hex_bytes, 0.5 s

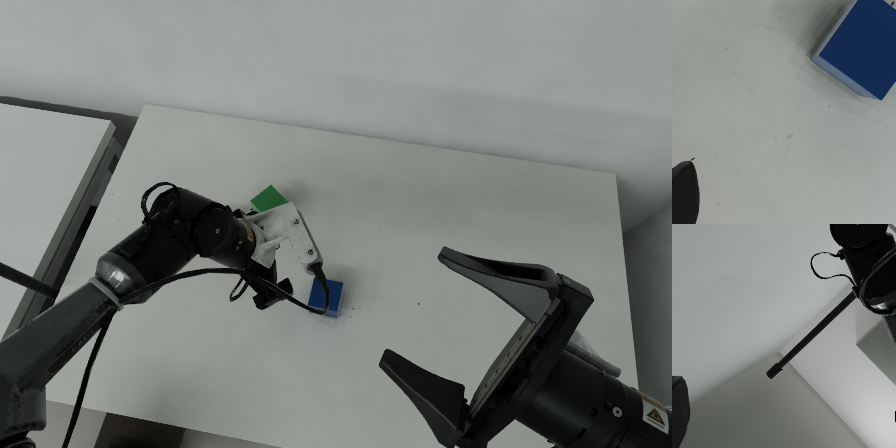R 66 306 66, -86 0 52, -38 67 -63, 88. L -94 622 212, 25 96 10, 42 -1 -91, 87. Camera 749, 0 91 41, 100 0 0

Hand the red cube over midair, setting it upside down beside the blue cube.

8008008008008008000006AD617784A217E021501B
